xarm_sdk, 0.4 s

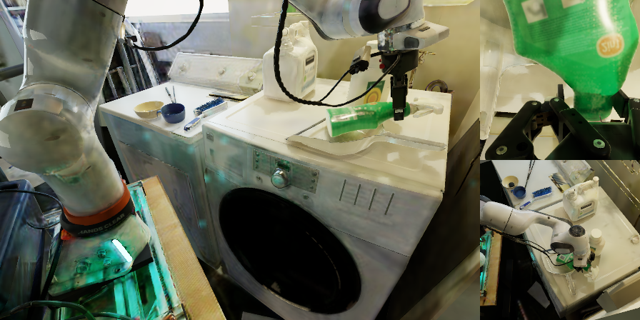R 747 -167 165, 20 -17 -96, 84 54 8, 57. Camera 100 -475 441, 37 73 -57, 87 -49 -7
arm.set_servo_cartesian([746.9, -166.7, 165.0, 175.4, 14.8, 121.9])
arm.set_gripper_position(555)

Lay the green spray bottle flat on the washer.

arm.set_servo_cartesian([760.7, -169.9, 163.0, 174.2, 15.7, 121.0])
arm.set_gripper_position(175)
